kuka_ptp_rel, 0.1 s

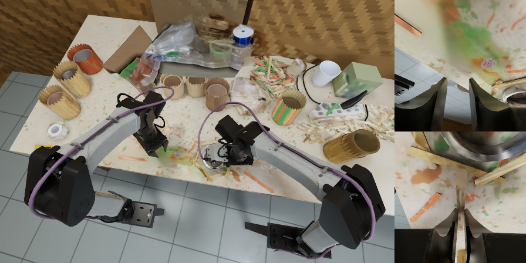R joints 47 109 78 -60 0 -53, 241 -94 45, -1 -2 -100, 98 17 -1, 9. L joints -13 91 61 -62 0 -61, 224 226 64, -4 1 -100, 74 -68 -4, 29. Camera 38 53 747, 39 6 -92, 15 -99 0

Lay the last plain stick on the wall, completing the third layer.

R: PTP_REL {A1 1.56, A2 0.49, A3 0.71, A4 -0.26, A5 -0.01, A6 0.70}
R: GRIP(0.0)
L: PTP_REL {A1 2.73, A2 -1.34, A3 -1.26, A4 -0.05, A5 0.09, A6 -1.29}
L: GRIP(30.2)
